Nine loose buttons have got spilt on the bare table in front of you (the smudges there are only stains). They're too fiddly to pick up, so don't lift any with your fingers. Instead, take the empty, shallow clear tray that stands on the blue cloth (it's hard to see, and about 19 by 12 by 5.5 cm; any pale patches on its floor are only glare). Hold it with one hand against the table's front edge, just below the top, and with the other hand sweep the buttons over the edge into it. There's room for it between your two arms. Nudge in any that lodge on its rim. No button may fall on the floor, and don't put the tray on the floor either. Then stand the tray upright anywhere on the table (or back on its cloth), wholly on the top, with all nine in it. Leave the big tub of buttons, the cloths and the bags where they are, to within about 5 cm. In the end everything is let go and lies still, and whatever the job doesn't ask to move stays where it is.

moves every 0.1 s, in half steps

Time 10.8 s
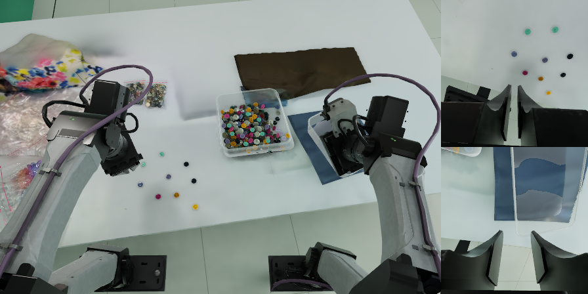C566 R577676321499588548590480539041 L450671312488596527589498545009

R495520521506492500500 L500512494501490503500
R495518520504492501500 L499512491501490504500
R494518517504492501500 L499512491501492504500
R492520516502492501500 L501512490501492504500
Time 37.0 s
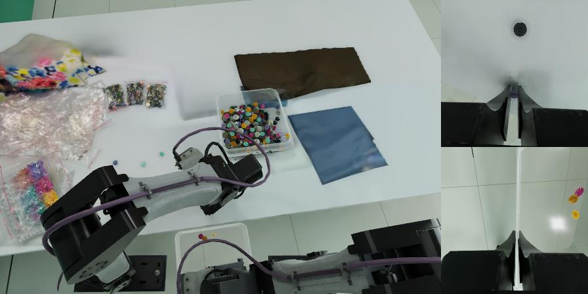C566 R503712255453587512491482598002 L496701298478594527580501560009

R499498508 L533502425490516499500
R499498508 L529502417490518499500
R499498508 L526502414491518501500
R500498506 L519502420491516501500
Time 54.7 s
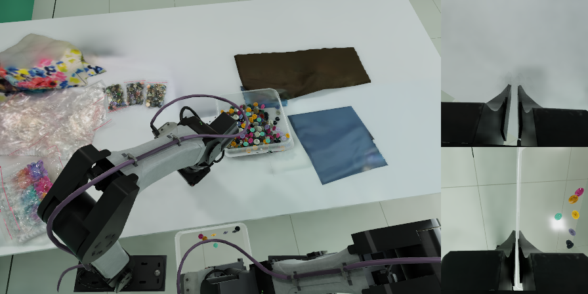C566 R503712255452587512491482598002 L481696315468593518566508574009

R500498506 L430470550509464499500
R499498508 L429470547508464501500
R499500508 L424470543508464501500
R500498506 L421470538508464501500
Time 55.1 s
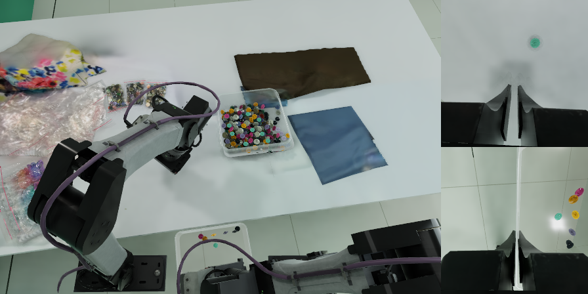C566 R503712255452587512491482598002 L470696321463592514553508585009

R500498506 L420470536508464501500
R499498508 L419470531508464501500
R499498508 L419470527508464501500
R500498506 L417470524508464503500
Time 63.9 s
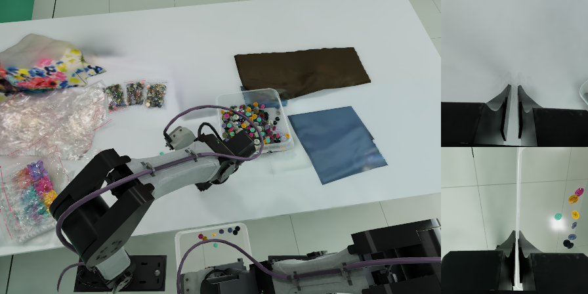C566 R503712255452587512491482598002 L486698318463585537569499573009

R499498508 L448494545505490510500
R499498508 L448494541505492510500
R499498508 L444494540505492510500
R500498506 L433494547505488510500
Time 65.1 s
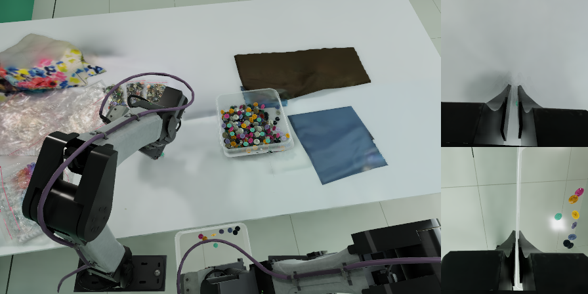C566 R503712255452587512491482598002 L451698335448582523537497593009

R500498506 L502520511490494461500
R500498506 L531522502489500452500
R499498508 L552520497488504449500
R499498508 L584514491492514461500
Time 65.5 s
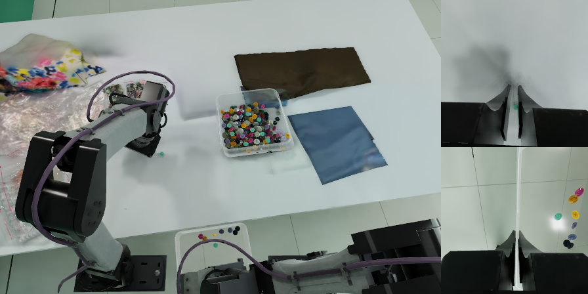C566 R503712255452587512491482598002 L450700336461590518530495595009

R500498506 L603508485495520473500
R500498506 L612506477495528483500
R500498506 L614504470496532488500
R499498508 L590502474497526490500
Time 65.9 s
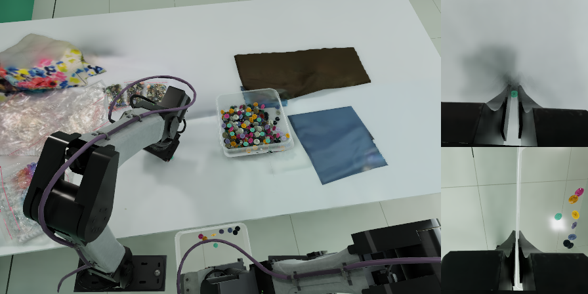C566 R503712255452587512491482598002 L466701333470593521543493590009

R499498508 L584502466494526494500
R500498506 L584502459493528495500
R500498506 L576502459493526495500
R499498508 L575502450492528499500
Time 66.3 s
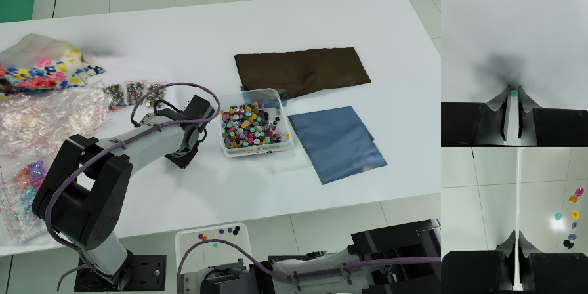C566 R503712255452587512491482598002 L476701329474593525554493584009

R499498508 L571502442491528501500
R500498506 L562502443491526501500
R500498506 L560502436490526503500
R500498506 L555502432490526505500
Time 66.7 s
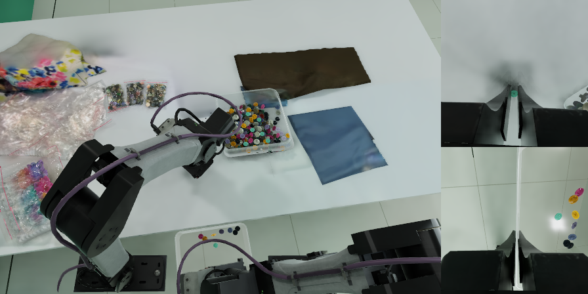C566 R503712255452587512491482598002 L487701323477593528565493576009

R500498506 L548502434490524505500
R499498508 L546502429489526507500
R500498506 L543502424489526507500
R500498506 L537502430489524507500
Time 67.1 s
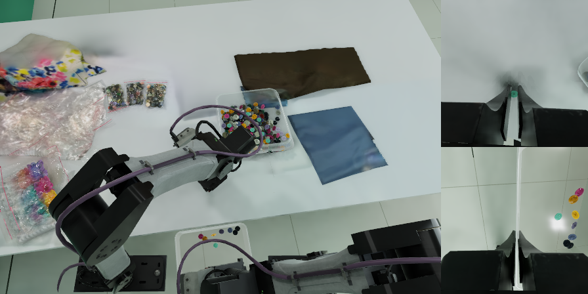C566 R503712255452587512491482598002 L497701313480594529577496564009

R499498508 L535502423489526507500
R499498508 L533502418488528509500
R500498506 L529502423488524509500
R500498506 L527502416488526509500
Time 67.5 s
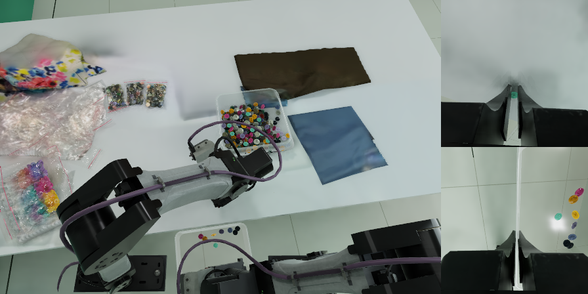C566 R503712255452587512491482598002 L503701303483594531585498553009

R500498506 L525502411487528508500
R499498508 L520502418487524508500
R499498508 L516502410485526507500
R500498506 L514502405482528509500
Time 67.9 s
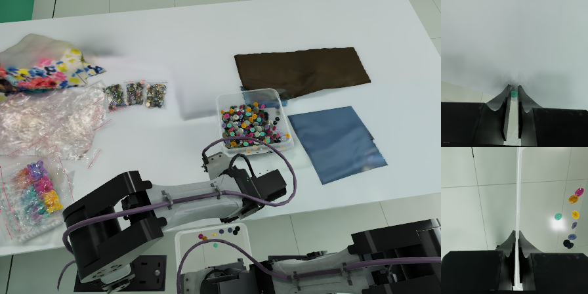C566 R503712255452587512491482598002 L508701293485594532591500541009

R500498506 L510502410482526509500
R500498506 L490466437483518507500
R499498508 L469430468482508504500
R500498506 L447396494485506501500
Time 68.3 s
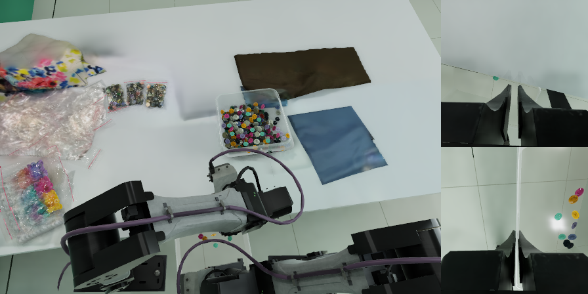C566 R503712255452587512491482598002 L508700285484594530594505534009

R500498506 L439370511487506495500
R499498508 L424376524486510493500
R499498508 L409394525482512496500
R500498506 L406420520482516498500
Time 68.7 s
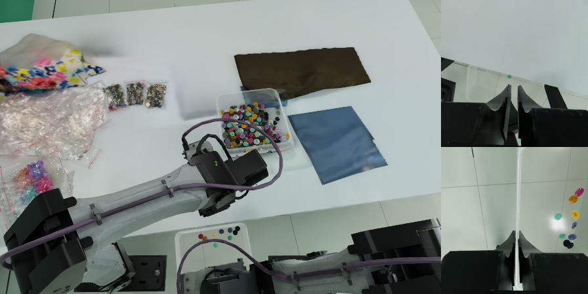C566 R503712255452587512491482598002 L495682294488595527592501538009

R500498506 L417434513484518499500
R499498508 L429442509486520497500
R499498508 L433444510487520495500
R500498506 L436442514487520494500
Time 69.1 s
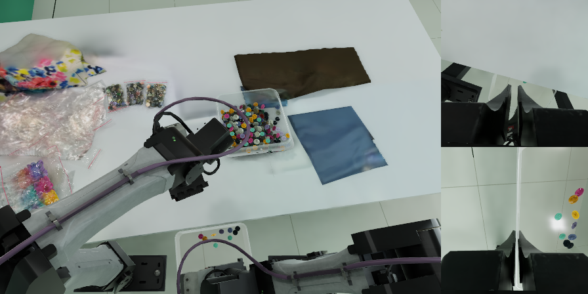C566 R503712255452587512491482598002 L481676299486596523592504538009

R500498506 L439440517488520492500
R499498508 L442438520491522488500
R499498508 L444438521491522488500
R500498506 L445438519493522489500
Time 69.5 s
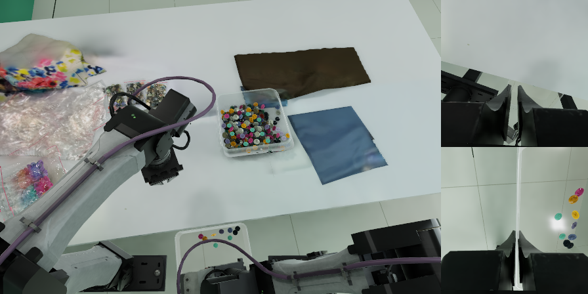C566 R503712255452587512491482598002 L469670306487597519593505538009

R500498506 L447438520494522487500
R500498506 L451442519496522488500
R499498508 L459446515496522488500
R500498506 L473454512496522488500
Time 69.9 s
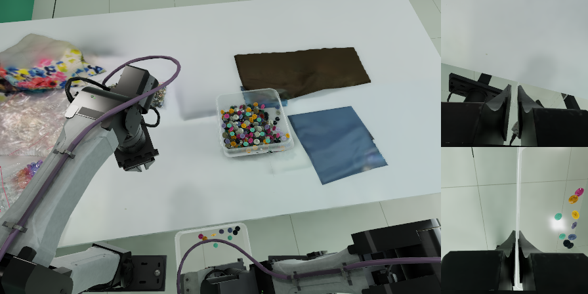C566 R503712255452587512491482598002 L459664310489598518593504537009

R500498506 L480462508495520490500
R500498506 L487468506495518490500
R499498508 L492472506495516490500
R499498508 L496472505497514490500
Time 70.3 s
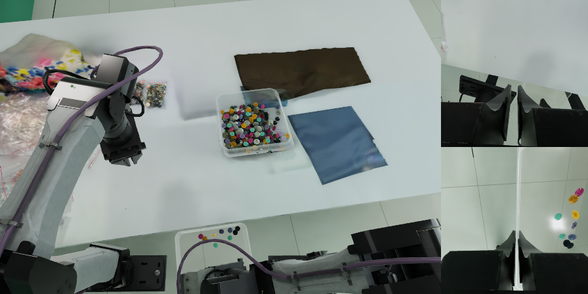C566 R503712255452587512491482598002 L453661312490598517594504534009

R500498506 L500474506497514490500
R500498506 L502476505498514489500
R500498506 L502476505500512489500
R499498508 L501476504500512489500
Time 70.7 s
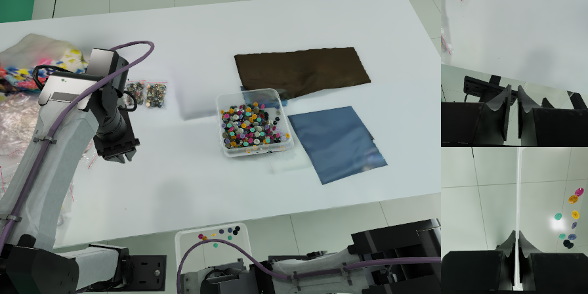C566 R503712255452587512491482598002 L450660313491598516594504533009

R499498508 L504476506500512489500
R500498506 L509478505499510491500
R500498506 L514482503499510491500
R499498508 L515482499501510490500
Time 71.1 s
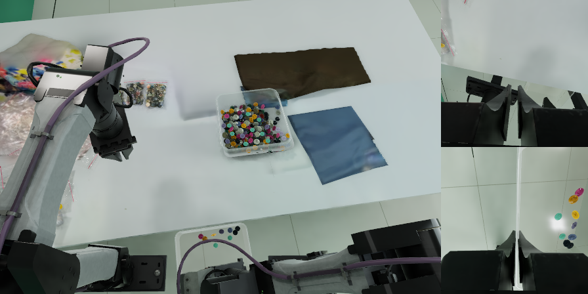C566 R503712255452587512491482598002 L449659314491598515595504532009

R500498506 L515482499501510490500
R500498506 L515482499501510490500
R499498508 L515482499501508490500
R500498506 L513486500503506492500
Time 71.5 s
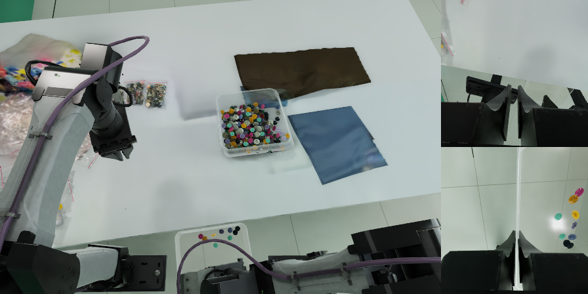C566 R503712255452587512491482598002 L450658314493599516595502530009

R500498506 L509490499502504494500
R499498508 L505494498
R499498508 L503494499
R499498508 L502496501
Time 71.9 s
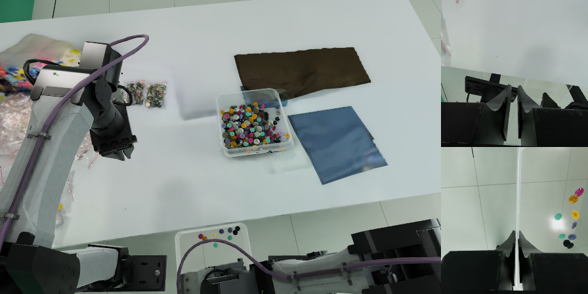C566 R503712255452587512491482598002 L451657314496599516596499528009

R500498506
R500498506
R504494482
R507488456
R511464444
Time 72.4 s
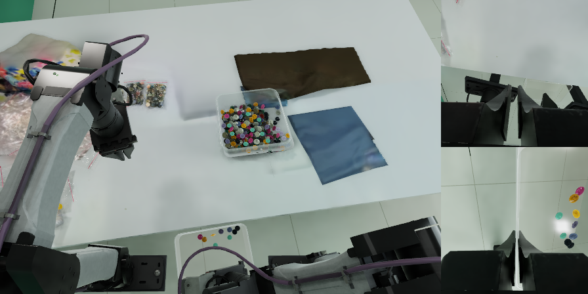C566 R504711254452586517488474596002 L451657314496599516596499528009

R508442433494508500499
R502410439481512500499
R505394449475512498499
R518392462475512491499
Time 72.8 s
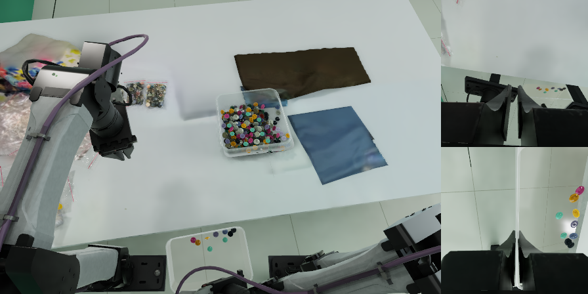C566 R501698250447582522489468594002 L451657314496599516596499528009

R529396466475508487499
R529424491476506483499
R522446516474506483499
R519470517474504484499
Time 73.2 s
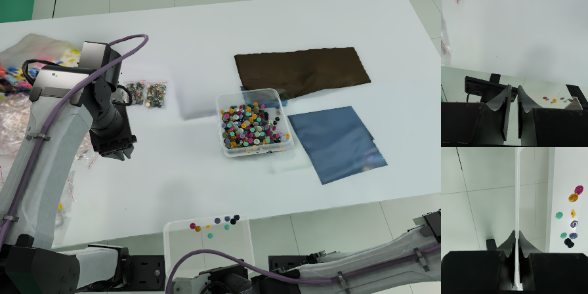C566 R501682258450582528497466594002 L451657314496599516596499528009

R504486512470494488499
R487494506466488494499
R475494506465488498499
R456496504465486505499
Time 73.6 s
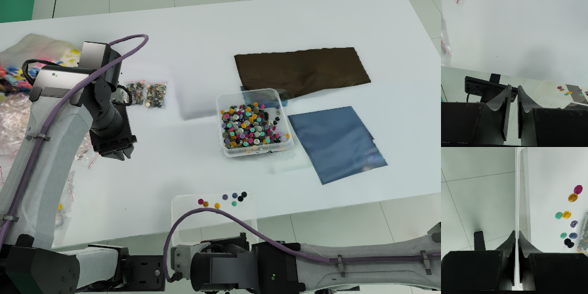C566 R503683271459585531497464593002 L451657314496599516596499528009

R436498501463482508499
R426498500464484513499
R411496501466484520499
R400496501466484524499
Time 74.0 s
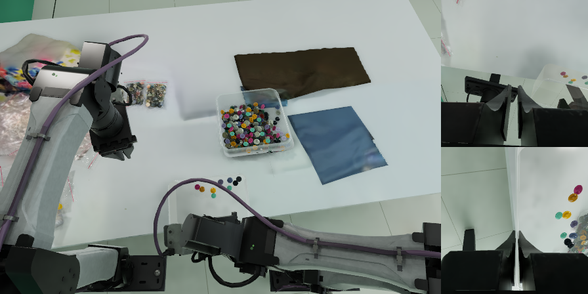C566 R500685282464588530494466594002 L451657314496599516596499528009

R398496502468484525499
R394498507468486525499
R394496506469486527499
R401494497469488529499
